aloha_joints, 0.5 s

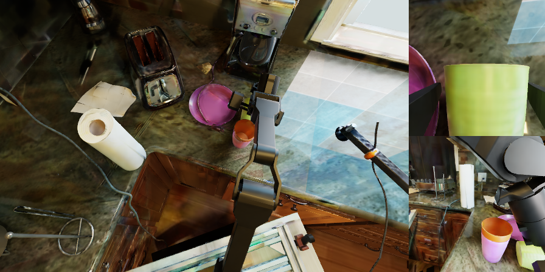R joints -32 136 106 -29 -5 8, 499 -289 36, 49 -20 -85, -58 -80 -15, 86. Camera 149 2 758, 38 -11 -92, -29 -96 0
[-0.551, 2.377, 1.855, -0.503, -0.087, 0.140, 0.99]

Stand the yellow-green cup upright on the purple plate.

[-0.554, 2.375, 1.854, -0.503, -0.089, 0.151, 0.93]
